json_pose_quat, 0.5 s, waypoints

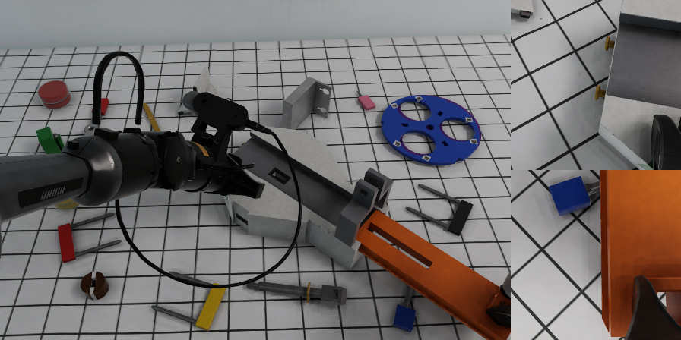R 227 -229 70, 34 37 -86, 74 -67 1, 30. L 439 86 68, 57 -34 -75, -51 -86 0, 7. Camera 17 48 581, 64 1 -77, -1 -100 -2
{"right": {"position": [0.227, -0.229, 0.070], "rotation": [0.103, -0.882, -0.392, -0.239], "gripper": 0.030}, "left": {"position": [0.439, 0.086, 0.068], "rotation": [0.095, 0.901, -0.248, 0.343], "gripper": 0.007}}

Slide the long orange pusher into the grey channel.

{"right": {"position": [0.236, -0.230, 0.069], "rotation": [0.112, -0.872, -0.412, -0.239], "gripper": 0.000}, "left": {"position": [0.436, 0.088, 0.063], "rotation": [0.092, 0.907, -0.247, 0.328]}}
